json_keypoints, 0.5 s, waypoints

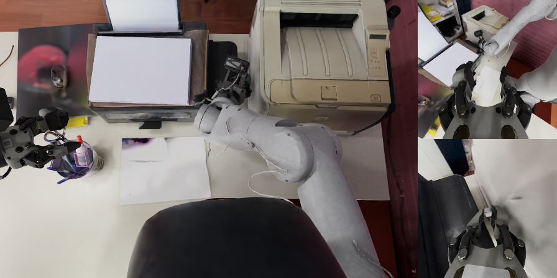R 597 -126 115, 76 -43 -49, -46 -89 7, 16. L 344 272 457, 38 -85 -36, -88 -46 16, 55. Camera 188 5 1017, 23 -1 -97, -4 -100 0
{"right": {"points": [506.1, -74.8, 173.3, 605.4, -110.4, 113.4, 589.2, -141.9, 115.8]}, "left": {"points": [298.3, 374.7, 499.9, 310.5, 255.1, 462.8, 376.5, 289.4, 450.5]}}

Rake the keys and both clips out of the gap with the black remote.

{"right": {"points": [471.5, -73.7, 174.1, 566.9, -115.8, 114.0, 557.8, -133.6, 115.3]}, "left": {"points": [298.0, 375.0, 500.2, 310.1, 255.3, 463.3, 376.4, 289.7, 450.9]}}
